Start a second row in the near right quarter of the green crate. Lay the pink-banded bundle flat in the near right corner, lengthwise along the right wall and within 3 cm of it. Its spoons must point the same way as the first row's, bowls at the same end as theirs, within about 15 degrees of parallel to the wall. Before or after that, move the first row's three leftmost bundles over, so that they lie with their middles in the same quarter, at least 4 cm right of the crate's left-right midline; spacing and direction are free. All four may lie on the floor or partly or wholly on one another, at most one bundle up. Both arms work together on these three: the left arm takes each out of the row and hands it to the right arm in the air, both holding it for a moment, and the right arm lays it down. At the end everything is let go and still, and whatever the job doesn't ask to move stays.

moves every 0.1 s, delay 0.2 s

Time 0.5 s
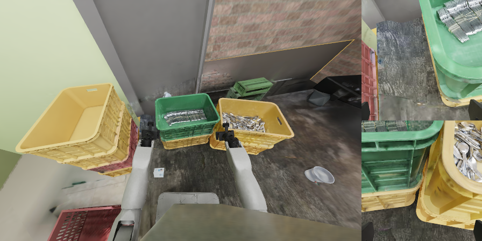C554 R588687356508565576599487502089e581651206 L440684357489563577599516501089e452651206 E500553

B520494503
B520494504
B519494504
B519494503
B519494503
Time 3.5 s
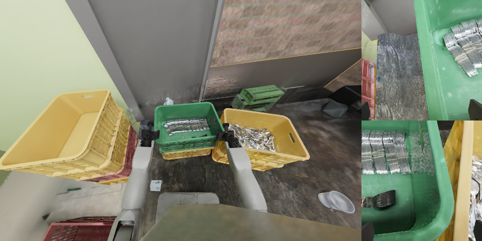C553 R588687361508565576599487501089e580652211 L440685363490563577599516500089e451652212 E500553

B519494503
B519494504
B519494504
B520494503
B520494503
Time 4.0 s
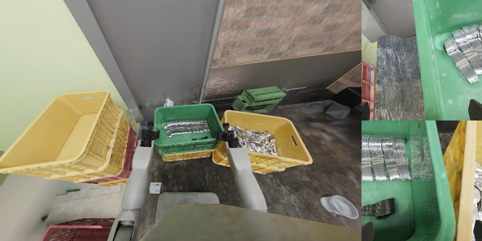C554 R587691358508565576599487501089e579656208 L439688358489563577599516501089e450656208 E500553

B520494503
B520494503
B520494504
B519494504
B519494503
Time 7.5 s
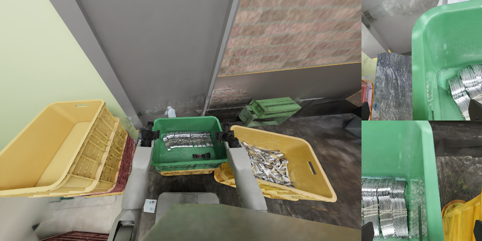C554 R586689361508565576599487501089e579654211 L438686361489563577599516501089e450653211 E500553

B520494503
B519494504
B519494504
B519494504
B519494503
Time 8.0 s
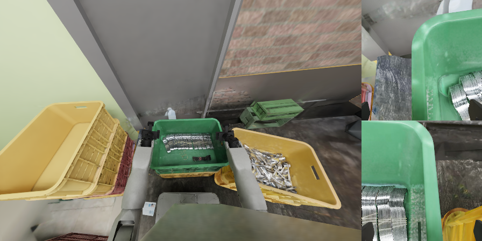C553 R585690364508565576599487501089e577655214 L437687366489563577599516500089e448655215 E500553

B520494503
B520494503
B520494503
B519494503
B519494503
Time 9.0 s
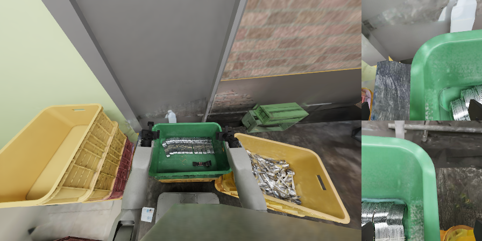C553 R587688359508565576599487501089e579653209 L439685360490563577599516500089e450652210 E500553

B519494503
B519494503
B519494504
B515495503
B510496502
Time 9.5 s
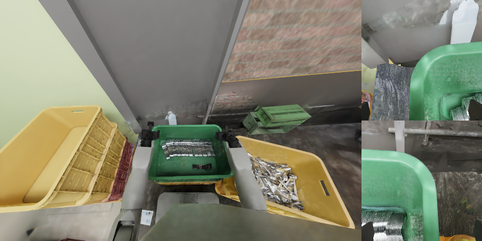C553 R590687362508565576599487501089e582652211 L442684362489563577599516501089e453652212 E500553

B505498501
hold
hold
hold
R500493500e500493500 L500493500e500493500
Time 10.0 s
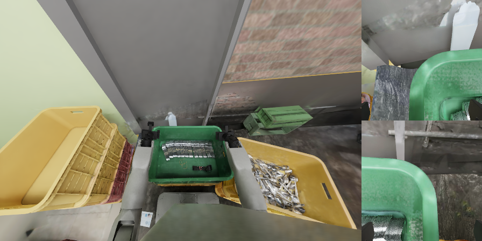C553 R587687364508565576599487500089e578651214 L439684366490563577599516500089e449651215 E500553

R500486500e500486500 L500486500e500486500
R500480500e500480500 L500480500e500480500
R500478500e500478500 L500478500e500478500
R500478500e500478500 L500477500e500478500
R500478500e500478500 L500477500e500478500
R500481500e500481500 L499482500e500481500
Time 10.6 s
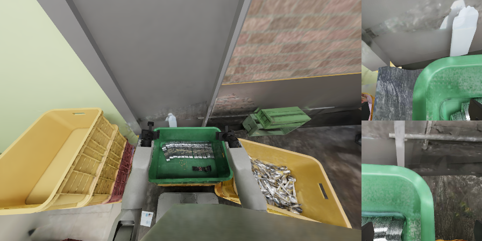C553 R585688361508565576599487501089e577653211 L437685362489563577599516501089e448653212 E500553

R500488500e500488500 L500489500e500488500
R500495500e500493500 L499495499e500493499
Re500495500 L500498499e500495500
Re500495500 Le500495500
Re500495500 Le500495500
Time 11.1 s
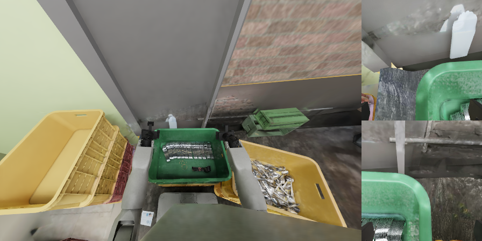C553 R588689359508565576599487501089e580654209 L440686360489563577599516501089e451654209 E500553

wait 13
R498498501e500499501
R495499502501500502500e500499501
R492498504502500504500e501499501
R487498507504500505500e502499502
R483498509505500506500e503498503
R480500508505500508500e503498503
R479498510505501509500e504498504
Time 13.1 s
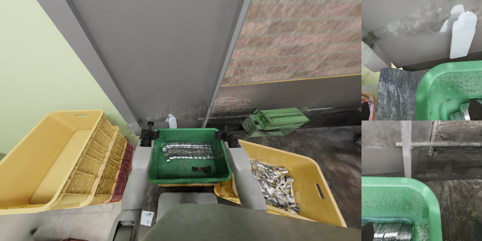C553 R584689360504563578600493500089e581654209 L440686360489563577599516501089e451654209 E500553

R479498511505502511500e504498505
R478499510506503512500e505498505
R479501509505505513500e505498505
R478504507504506514500e506498505
R480506506503507515500e506498506
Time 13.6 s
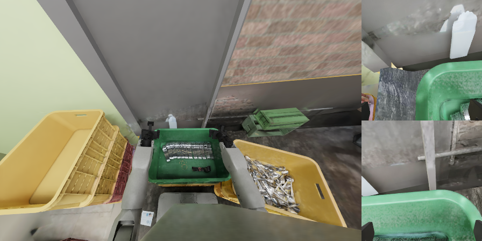C553 R573690364495555583599514497089e583654210 L440686360489563577599516501089e451654209 E500553

R483508505502509516500e506498506
R487512503500511516500e507498506
R488515500499512516500e507498506
R490519496497513516500e507497505
R493524493494514516500e508497505
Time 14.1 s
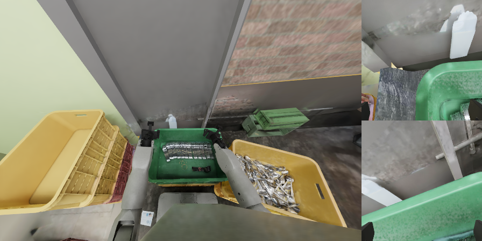C553 R562696365492551586589543483089e586654212 L440686360489563577599516501089e451654209 E500553

R495529489492516516500e508497506
R497532486490517515500e508497506
R498535481488517514500e508497505
R499538477487517513500e508497505
R500539473485518512500e508497505
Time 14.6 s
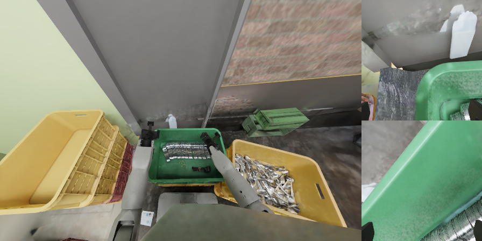C553 R558711358499561579563562453089e589653213 L440686360489563577599516501089e451654209 E500553

R500541468483518511500e508497505
R499539465483517510500e508497505
R500537463482517509500e508497505
R500534460481516507500e507497505
R499531460482515506500e507497505
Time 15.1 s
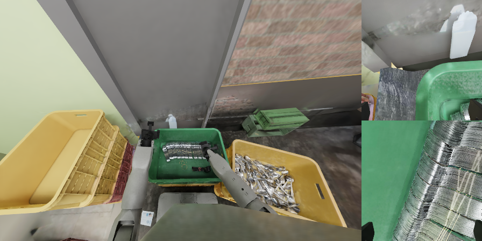C553 R555733340504583556528553420089e593652215 L441686360489563577599516501089e451654209 E500553

R497527460482514506500e506497504
R498524460482513505500e506497504
R498519463484512504500e506497503
R498515466486511503500e506497503
R498512470487510503500e505497503
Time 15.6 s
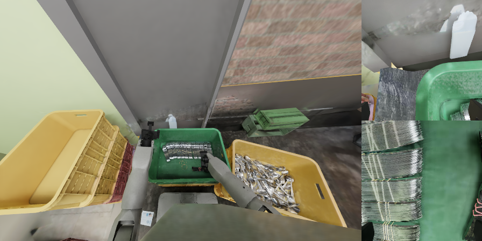C553 R553750317503597524500524403089e596651216 L441686360489563577599516501089e451654209 E500553

R499509474489508502500e504498503
R500506481491506501500e503498503
R500503487493504501500e502498503
R500501494496503501500e501498502
Re501498501
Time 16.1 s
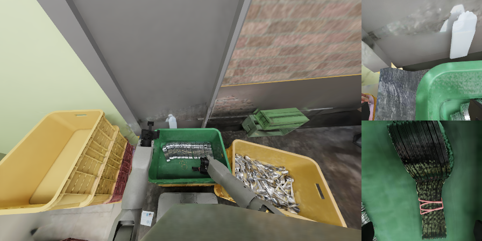C553 R551756302500600503485503401089e598651217 L441686360489563577599516501089e451654209 E500553

R501498501
R500498502
R500498502
R500498502
R500498502
R500498501
hold
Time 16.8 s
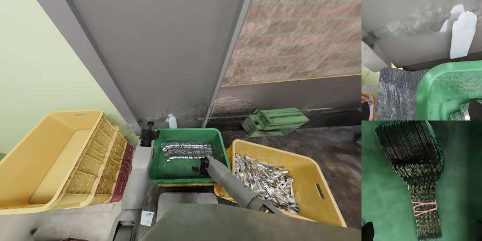C553 R551756301499600501483501402089e598651217 L441686360489563577599516501089e451654209 E500553

hold
hold
R501504499499498500466
R501510498498497500466
R502515498498498500481e480504498
R501517499498498500500e474505497
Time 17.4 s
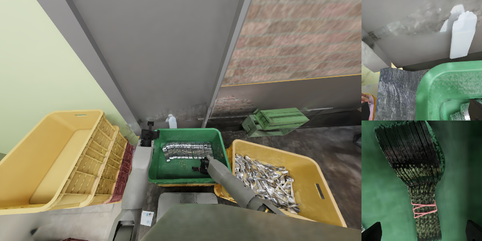C553 R552758301500600500484500401065e597651218 L441686360489563577599516501089e451654209 E500553

R492517497
R489518492
R495515498
R498512501e479502499
R497509503e478502499
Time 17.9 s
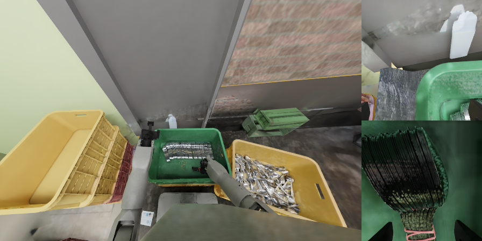C553 R553767300501600497486497401055e589653219 L441686360489563577599516501089e451654209 E500553

R492508499
R491505495
R496501497
R498499500
hold
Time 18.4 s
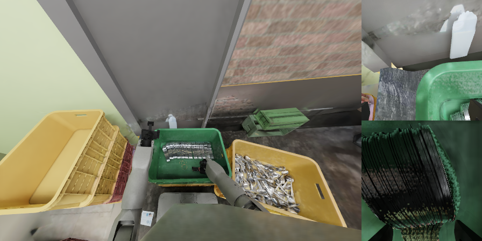C553 R553771301500600497486497401055e583653219 L440686360489563577599516501089e451654209 E500553

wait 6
R499499500500500500460 L504503496498499499467
R500499500500500500460 L508508492496499499467
R500499500500500500460 L520519482491497497482
R500499499500500500471 L529528473487496495500
R501492499500500500471e497500493 L541537465483495493500
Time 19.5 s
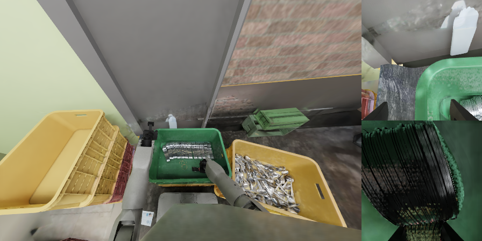C553 R552771301500600498486498401030e583653219 L441688358488566574599516502055e454654209 E500553

R501485499500500500471e501499489 L544541461482494493500
R500475499500499500490 L540547457481493494500
R497478504 L528528477488496495500e432495501
R500468513502498500490e519499495 L526527476486497495500e412498508
R508475518503488499490 L515536476485495498500e422502513
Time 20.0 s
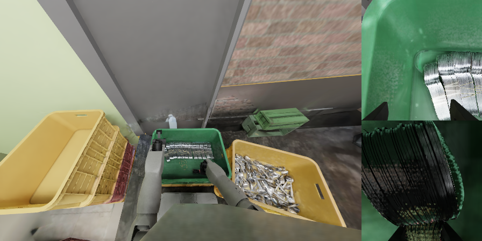C553 R552768296500600494488494401030e585654216 L459707341488584553599508509055e467655205 E500553

R515484515502478499490 L507555468480491500500e451501515
R521491516501472499490 L511577461478490500500e480501516
R524489521501469499490 L514590460479490500500e504502517
R528487529503469498490 L509578470485492501500
R527486533504470498490 L503559483490492502500
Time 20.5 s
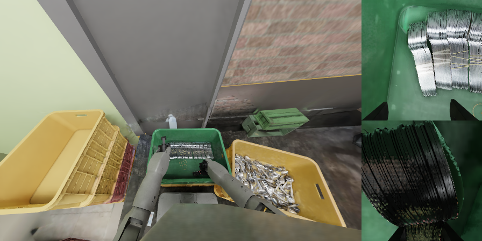C553 R553763295501600492522492403030e599650220 L467728330487594532598507518055e456655209 E500553

R522489527503469499490 L505543493493494501500
R518491520502469500490 L507534497495495500500
R518493515501469500490 L504524497497497500500
R519494514501469499490 L502517497498498500500
R523493517502469499490 L501509499
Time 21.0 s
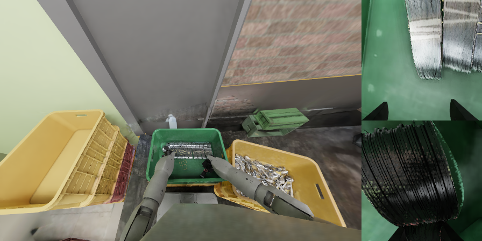C553 R563761300505600495572493431030e613643232 L469755320482597514595513527055e463655216 E500553

R525493518501469498490e524481526 L502503501
R523494515501473498490e522481525 L502500503
R522493517501475498490 L502501502e493501503
R518499513501483499490 L501501502e492501503
R513504513502489500490 L498500503
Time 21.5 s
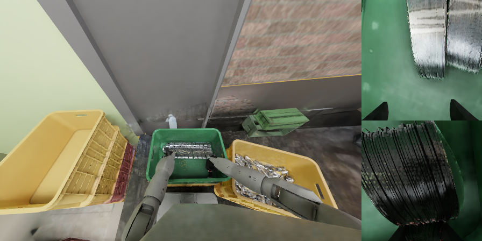C553 R571761302508600498597492478030e621637240 L469758319482598512595514528055e464654217 E500553

R506506513502495500490 L494500502
R501506511
R497502512 L503502499
R494498511 L502502500
R496496511
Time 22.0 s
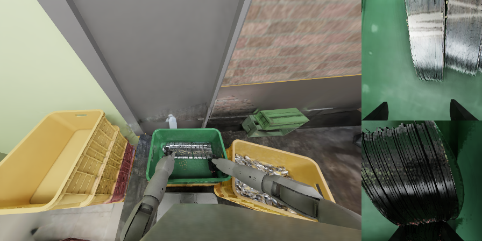C553 R577765302510600498599490492030e622635243 L469758320482598512595514528055e462654218 E500553

R498496511
R499496511
R499497509
R499498506
R499499502
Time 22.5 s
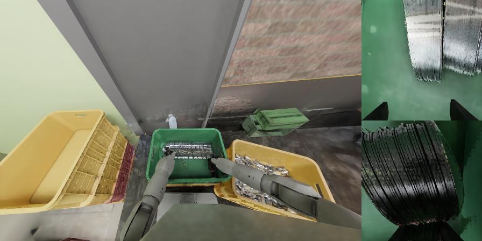C553 R576764304509600499599491492030e621635244 L469758320482598513595514528055e462654218 E500553

hold
hold
hold
hold
hold
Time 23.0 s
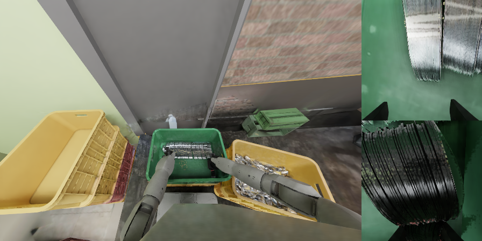C553 R575764305509600500599491492030e621635244 L469758320482598513595514528055e462654219 E500553

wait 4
R500508500 L500508500
R500514500 L500516499
R500515499 L499523500
R499513498 L498526500
R497511499 L497520502
R498510500 L498513503
R500507500 L499510503
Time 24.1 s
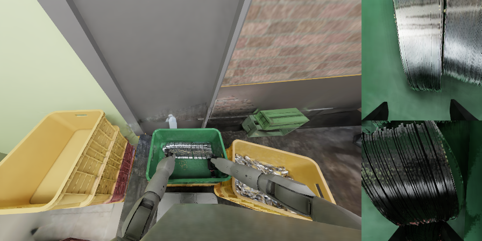C553 R576768305509600500599491492030e618637245 L469767319482598512595514528055e462654223 E500553

R501504500 L500509503
L497508502500501500500
L495507501500503500500
L491504501500504500500
L486501501500504501500
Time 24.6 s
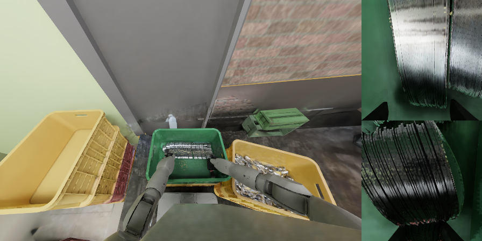C553 R575770305508600500599492492030e616637245 L468771320483598513595513527055e462653227 E500553

L484501500500506501500
L484501500500507501500e477500500
L482501499500507501500e476500500
L479500501500507501500
L479499502500507502500
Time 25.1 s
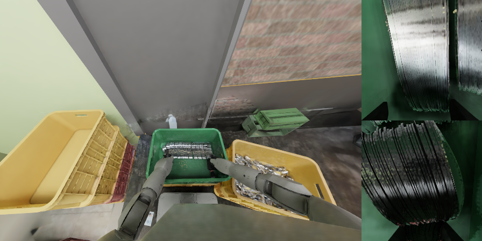C553 R576770305509600500599491492030e616637245 L466772319485598515598512517056e456653227 E500553

L482500502500507502500
L485499503500507502500
L485499503500507501500
L484500502500507501500
L482500502500507502500
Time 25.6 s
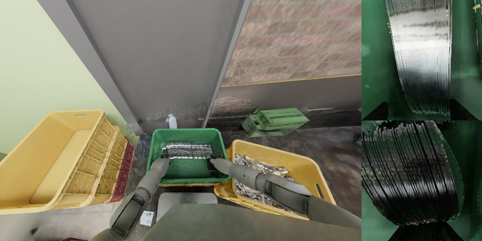C553 R576770305509600500599491492030e616637245 L460772319487598516599512505056e448652227 E500553

L488497503500503502500e485498503
L494495503500499502500e491499502
L499488506501496501500
L505482508501495501500
L508476515503497497500
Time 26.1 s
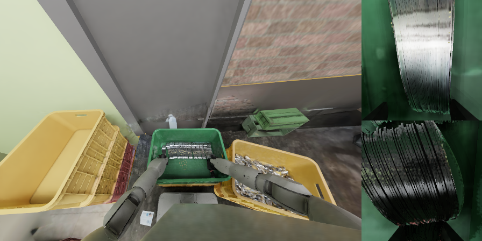C553 R576770305509600500599491492030e616637245 L456771320487598516599513500056e442651227 E500553

L511474520505500493500
L508477525507502492500
L499482526508504492500
L494487521507503494500e478494507
L492491515505502497500e481495507
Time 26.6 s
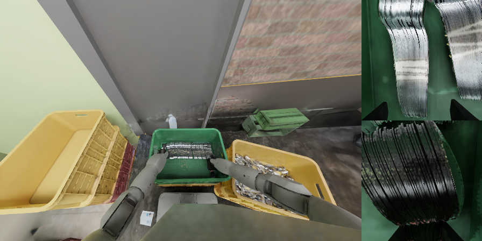C553 R576770305509600500599491492030e616637245 L460758331495597525600504503056e439651227 E500553

L495494510
L499497506
L503500502
L503501500
L503501500
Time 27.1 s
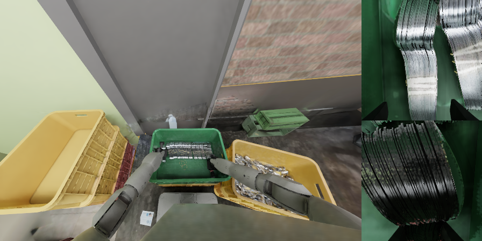C553 R576770305509600500599491492030e616637245 L457756335499595530600500501056e433649228 E500553

L503501500
L503501500
L502501500
hold
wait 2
R500501500500500500519 L500502506500498500500
